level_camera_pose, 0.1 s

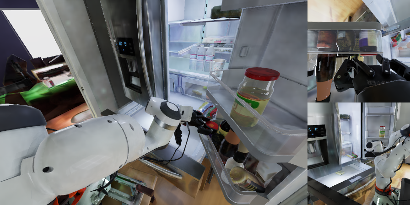R 247 467 437, 88 47 1, -1 1 100, 73. Camera 863, -5 57 82, 100 9 0
R562617359588547501499501600073

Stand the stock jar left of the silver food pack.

R563617360588547501499500600073
